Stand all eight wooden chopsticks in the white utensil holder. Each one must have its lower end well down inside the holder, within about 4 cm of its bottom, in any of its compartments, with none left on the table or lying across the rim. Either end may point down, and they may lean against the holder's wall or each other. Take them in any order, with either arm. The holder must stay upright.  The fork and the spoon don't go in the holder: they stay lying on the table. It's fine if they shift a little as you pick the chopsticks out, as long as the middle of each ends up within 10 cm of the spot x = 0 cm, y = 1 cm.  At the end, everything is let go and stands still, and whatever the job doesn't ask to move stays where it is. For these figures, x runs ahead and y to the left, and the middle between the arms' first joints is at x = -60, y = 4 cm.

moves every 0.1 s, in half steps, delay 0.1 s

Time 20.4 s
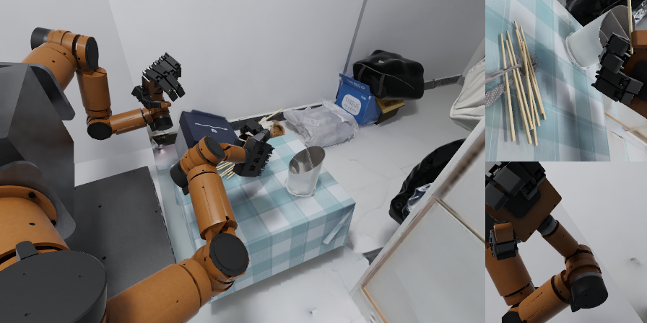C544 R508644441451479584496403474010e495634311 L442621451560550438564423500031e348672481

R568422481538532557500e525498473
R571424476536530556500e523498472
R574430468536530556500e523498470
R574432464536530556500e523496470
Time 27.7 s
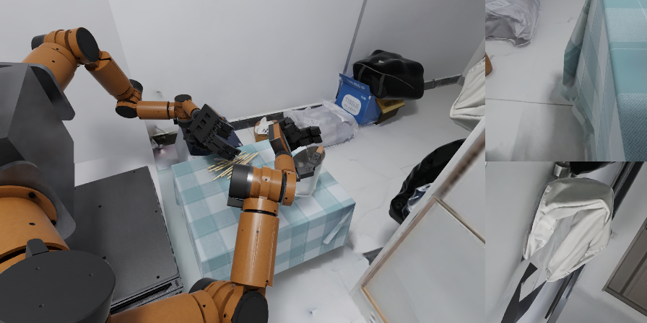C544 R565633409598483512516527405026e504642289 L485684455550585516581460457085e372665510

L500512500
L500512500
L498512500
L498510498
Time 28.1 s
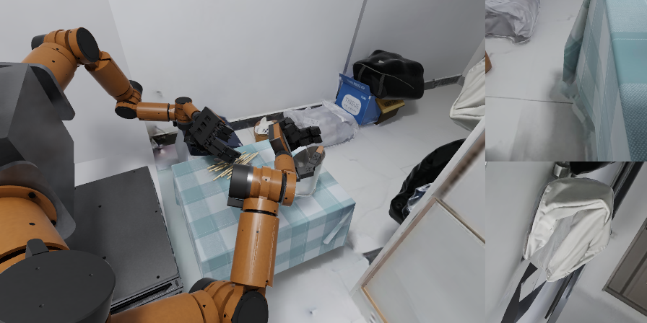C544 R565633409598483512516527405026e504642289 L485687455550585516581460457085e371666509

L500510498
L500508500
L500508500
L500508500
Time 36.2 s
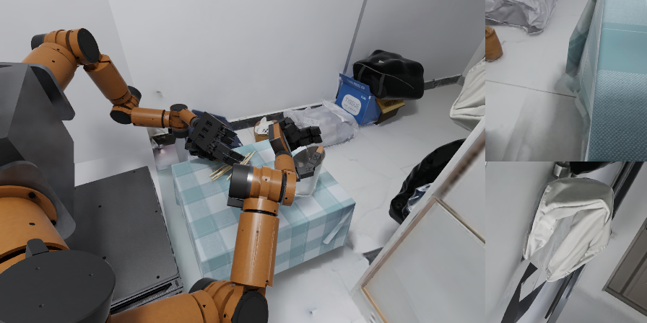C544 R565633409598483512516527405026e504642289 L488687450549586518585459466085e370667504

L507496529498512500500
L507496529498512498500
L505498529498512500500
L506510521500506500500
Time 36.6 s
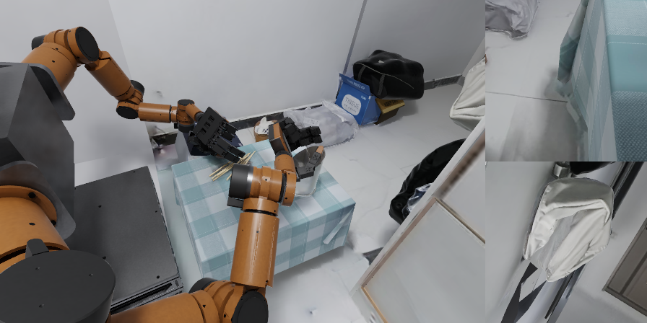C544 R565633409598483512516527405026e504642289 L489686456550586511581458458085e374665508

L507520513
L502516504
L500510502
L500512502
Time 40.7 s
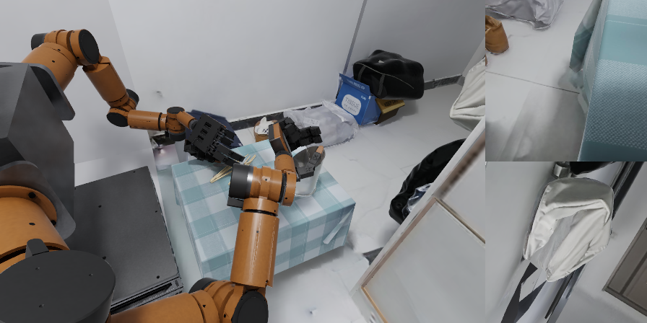C544 R565633409598483512516527405026e504642289 L487686447547586520587459473085e365669500

L497472506
L497472506
L497472506
L500480504
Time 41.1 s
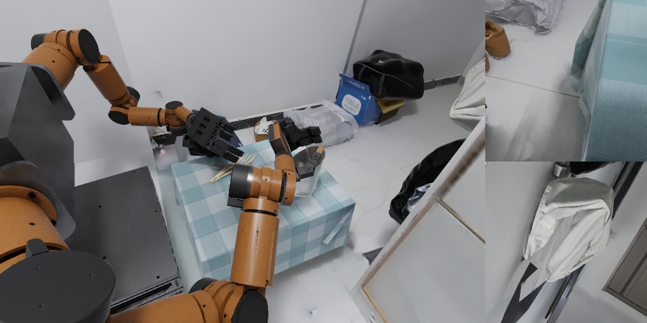C544 R565633409598483512516527405026e504642289 L486680448547586520587459473085e366668503

L500492502
hold
hold
hold
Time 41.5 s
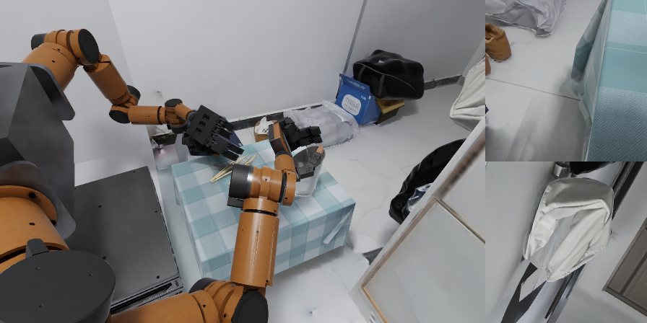C544 R565633409598483512516527405026e504642289 L486679449547586521587459473085e365669503

L493488491492502499500e493504491
L471454473472508499500e483508476
L444412458450516498500e470514460
L424374461436520495500e462516447
L405344485431522488500e454514439
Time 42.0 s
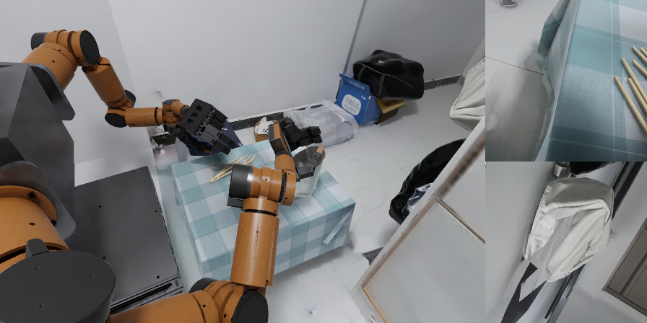C544 R565633409598483512516527405026e504642289 L475660441549586485583449479085e360671496

L388336516432520480500e451512434
L383348541439516473500e451506438
L387380554453512473500e458502447
L404412550466508476500e468500458
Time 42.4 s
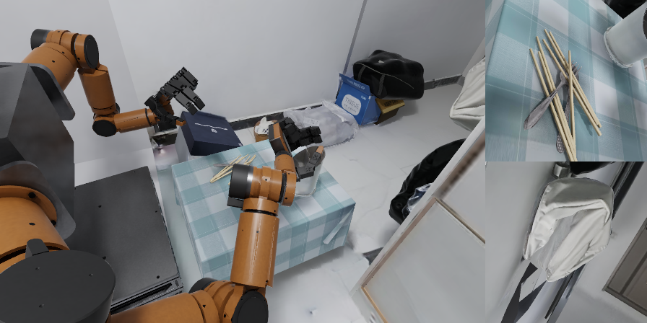C544 R565633409598483512516527405026e504642289 L450627447558559443569428496085e351672485

L442452532481504486500e481498474
L481484512492500495500e493500489
L498498504
hold
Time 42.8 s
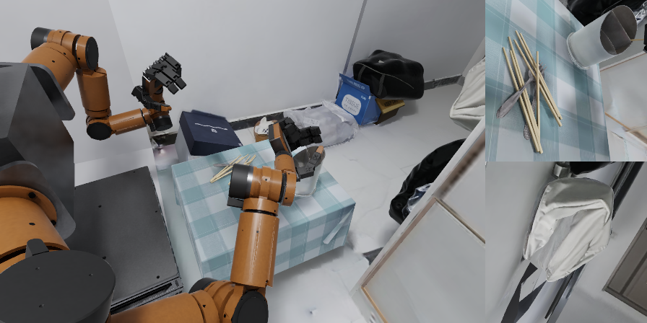C544 R565633409598483512516527405026e503642289 L443621451560550438565424501085e348672480

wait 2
R498500502502500500500e498502500
R489498511506498503500e498502502
R475498523509494507500e498502504
R462494534513492509500e493504507
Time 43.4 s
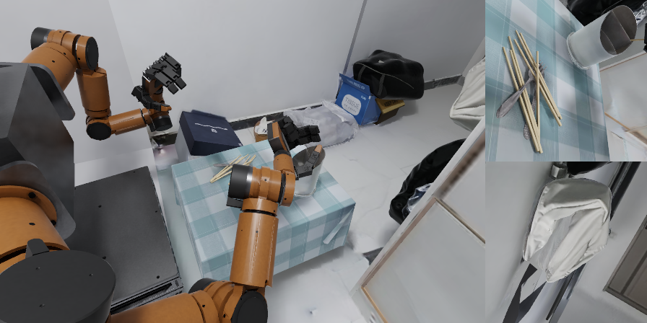C544 R563632412598485513518531407026e503642290 L443621451560550438565424501085e348672480

R451492543519492512500e491504511
R442490548522492517500e489506513
R434488551524490521500e488506515
R430484553527490525500e486506517
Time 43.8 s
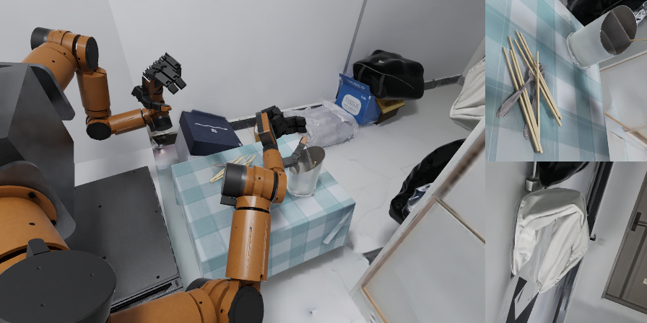C544 R551630422598495518519548414026e501643292 L443621451560550438565424501085e348672480

R430484551527492527500e484508518
R426486550529492529500e482508520
R428486546530494534500e482508520
R433490539530496540500e480508520
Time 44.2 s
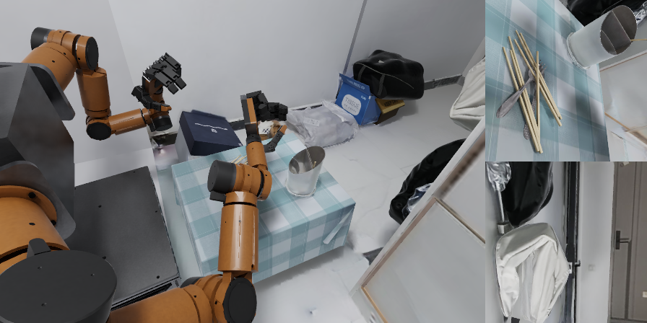C544 R535626433596513524509570429026e497645296 L443621451560550438565424501085e348672480

R440494534530498542500e477510522
R449502529528502541500e475510521
R453510523525506545500e473510523
R458522517523508551500e473508523
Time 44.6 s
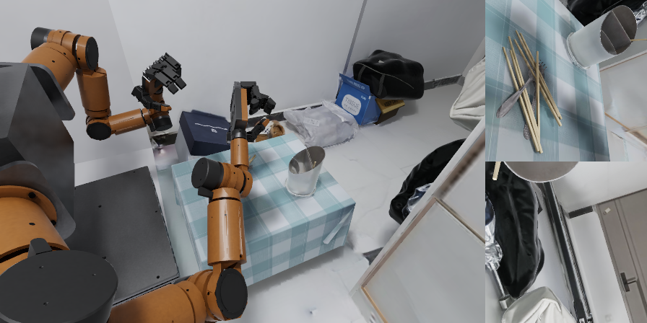C544 R523627439586542528477582448026e492646301 L443621451560550438565424501085e348672480

R464534512521510549500e472508521
R469546507517512548500e472508521
R470558501511514547500e472508521
R470570495507518547500e472506521
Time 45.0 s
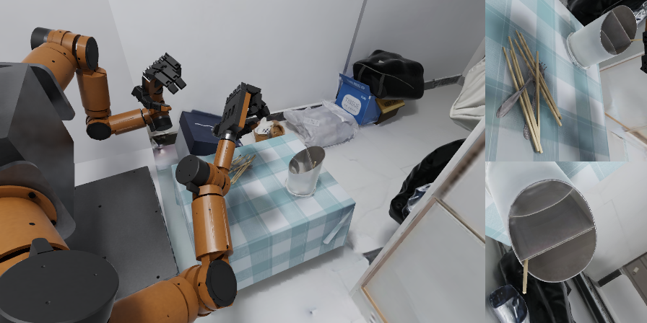C544 R517637440569568526443572461026e486648306 L443621451560550438565424501085e348672480

R471578489505520547500e472506519
R470586483501520544500e472506517
R466590476498520540500e472506515
R465590470496520538500e474506515
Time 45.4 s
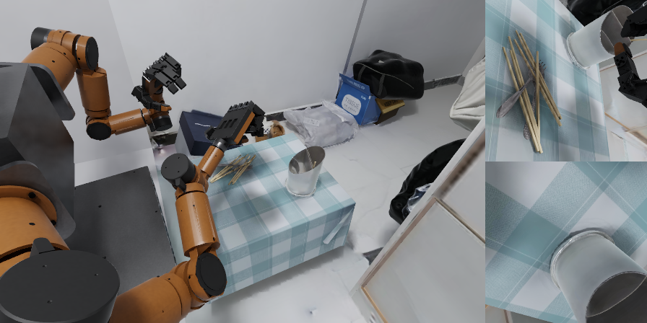C544 R511654436549585519420553471025e481649310 L443621451560550438565424501085e348672480

R464590466492520535500e474504513
R462588464491520531500e474502513
R460580461489518527500e476502513
R460572459489516523500e481502510
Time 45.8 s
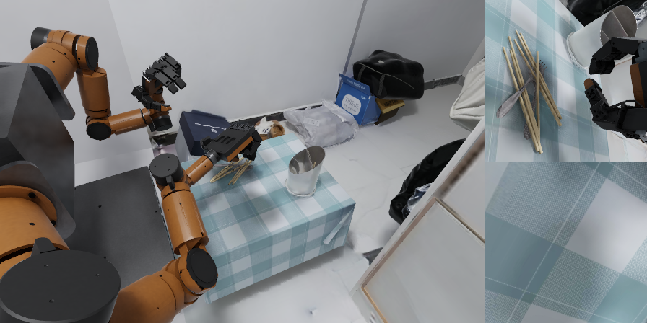C544 R503672428529595506406530482025e476650312 L443621451560550438565424501085e348672480

R464562462490516521500e483502508
R470552466490512517500e483502508
R475540471492510513500e489502505
R482528478493508507500e491500505
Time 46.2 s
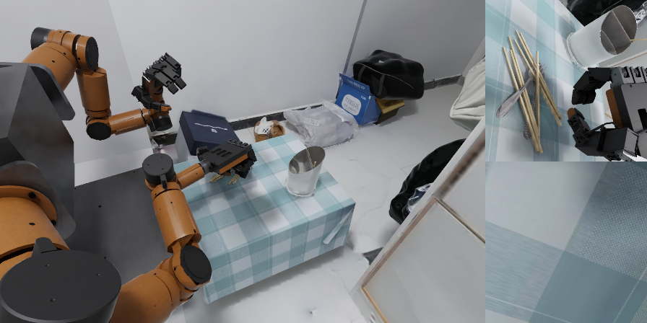C544 R496684420516599497402516490025e472650314 L443621451560550438565424501085e348672480

R489516489498504504500e496500502
R494506495e498502500
hold
hold
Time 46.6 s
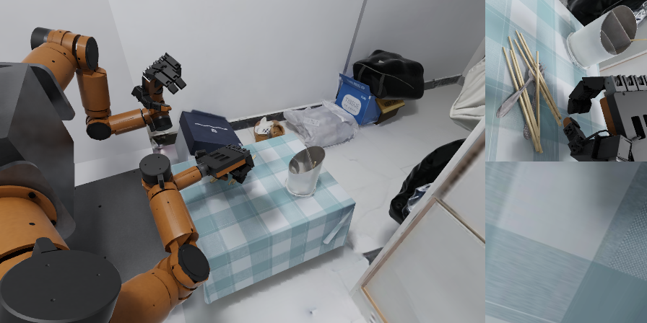C544 R495686420515599496401514491025e471650315 L443621451560550438565424501085e348672480

hold
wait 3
R500506498500504500528
R500514498500508500528
R498522500498504500509
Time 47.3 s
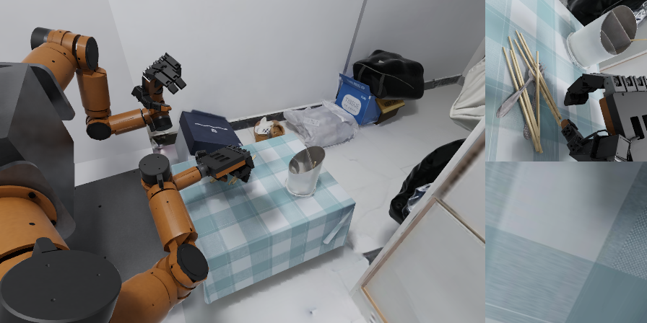C544 R495687419514599496401514494054e471650315 L443621451560550438565424501085e348672480

R498526500e503490508
R500516498e511486507
R502512500
R500518500
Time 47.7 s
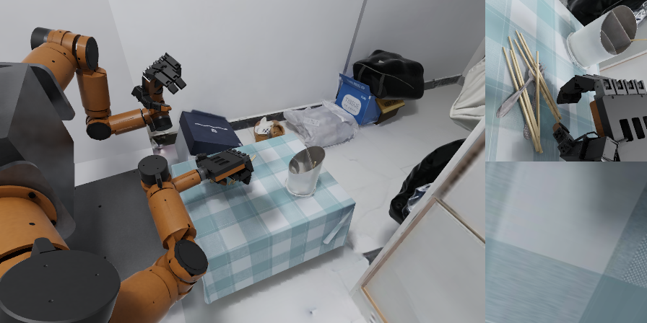C544 R495691419514599495401514494054e471649316 L443621451560550438565424501085e348672480

R511512493
R521504488
R517502492e522490498
R517500492500504500500e517486506
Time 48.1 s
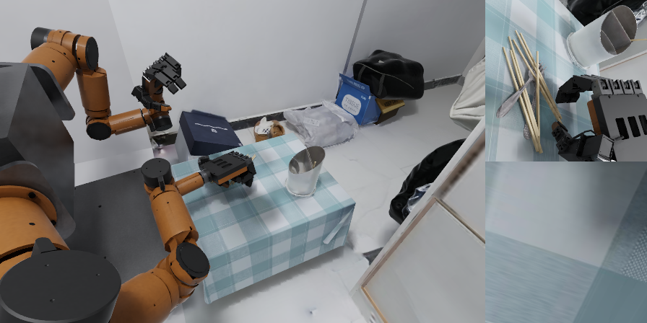C544 R498693418514599495401514494054e472649315 L443621451560550438565424501085e348672480

R525498491500508498500
R517500496
R515500496500506500500
R521500492500508500500
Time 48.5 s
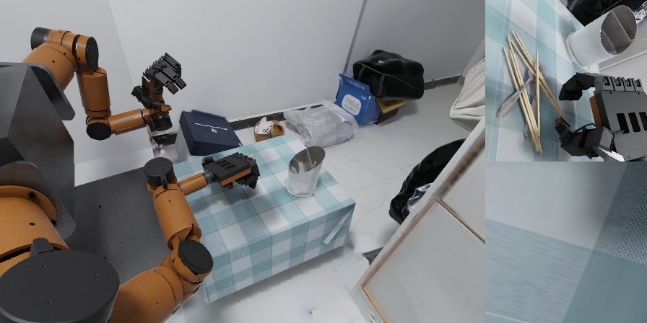C544 R502693416515599494401515499054e474647316 L443621451560550438565424501085e348672480

R515500496
R516500498e516490502
R520500498e520490498
R518498498
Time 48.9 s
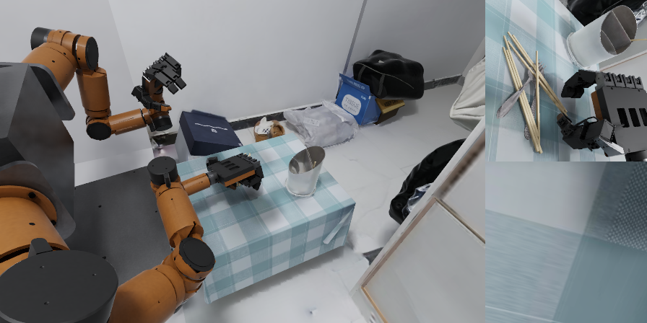C544 R506693415515599494401515501054e476646316 L443621451560550438565424501085e348672480

R516500500500492500500
R516500502500486500500
R514500498500490500500
R507500493
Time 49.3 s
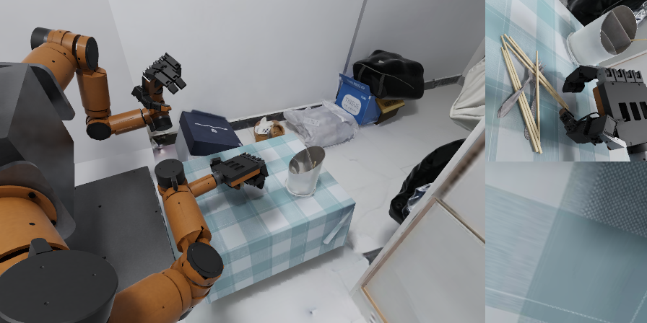C544 R509693416515599495401515494054e480646313 L443621451560550438565424501085e348672480

R499500488
R497502488
R499502490
R499500492
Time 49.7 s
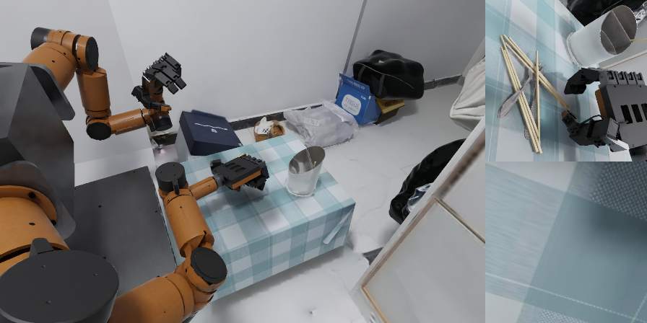C544 R509693413515599495401514494054e482647311 L443621451560550438565424501085e348672480

R499500494
R499502494500500500486
R497502494500502500486
R496502496
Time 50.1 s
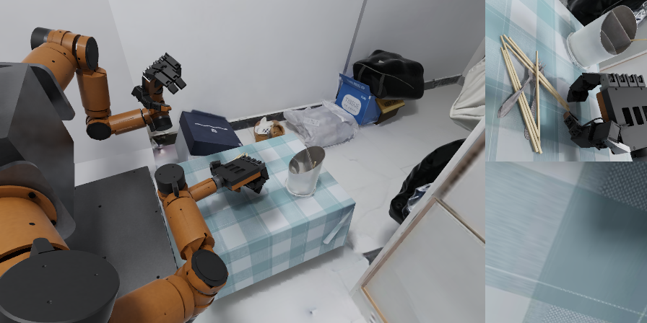C544 R508693412515599495401514495039e482647310 L443621451560550438565424501085e348672480

R496502496
R496502496
R496502496
R498500496
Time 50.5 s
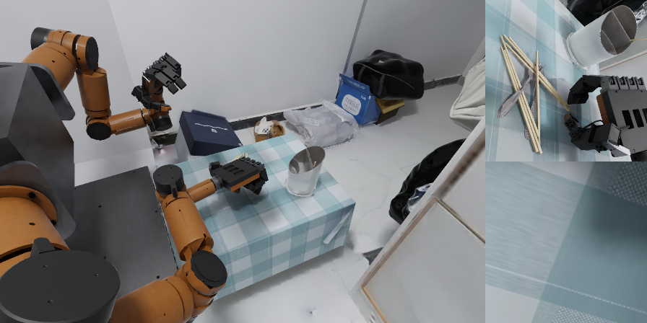C544 R507693411515599495401514495040e482648309 L443621451560550438565424501085e348672480

R498500496
R498502496
R496502496500502500500
R496502496
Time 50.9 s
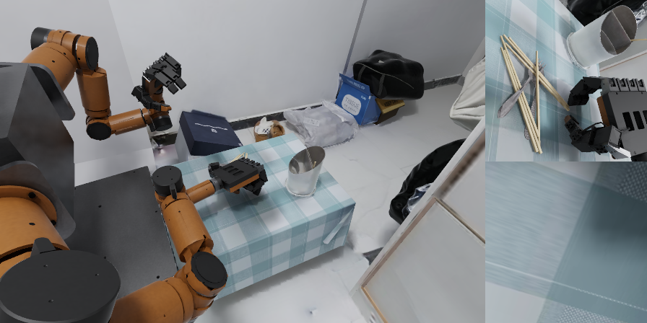C544 R507693410515599495401514496040e482648309 L443621451560550438565424501085e348672480

R496502498
hold
R500502500500500500486
R500504500500500500486
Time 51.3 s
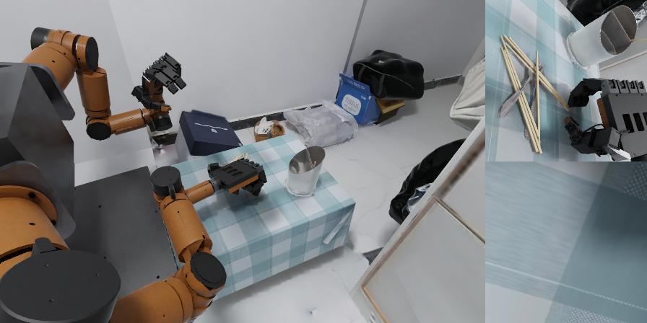C544 R507694410515599495401514496026e482648309 L443621451560550438565424501085e348672480

hold
hold
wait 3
R497500506500502500500
R496500514
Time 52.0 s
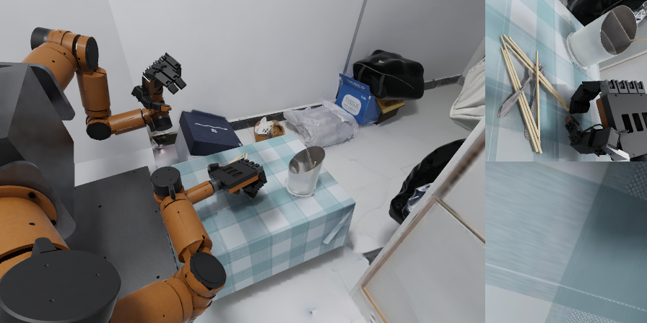C544 R506694410515599495401514496026e481648310 L443621451560550438565424501085e348672480

R496500516500504500500
R496502514
R496500514
R497500512
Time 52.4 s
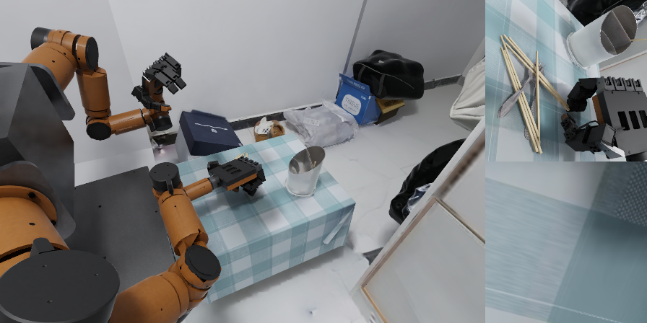C544 R506694413515599494401514498026e478647313 L443621451560550438565424501085e348672480

R497500508
R499502508
R499502508
R499500508
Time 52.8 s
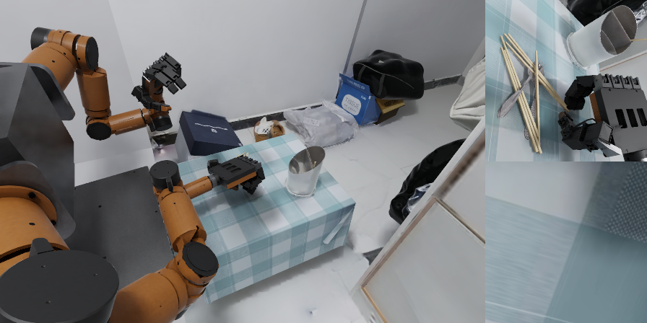C544 R505695415515599495401514498026e477647315 L443621451560550438565424501085e348672480

R499500508
R499500506
R499500506
R499500506
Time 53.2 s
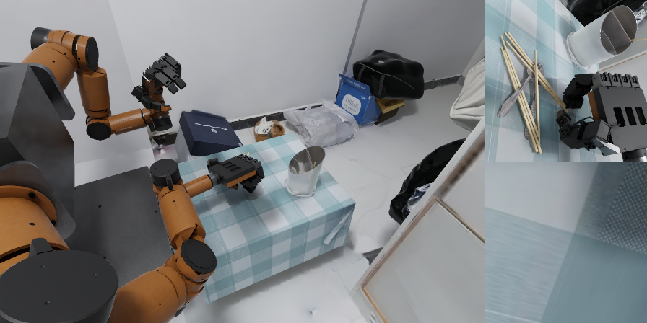C544 R505695416515599494401515498026e476646316 L443621451560550438565424501085e348672480

hold
R500500502
R500500504
R500500504
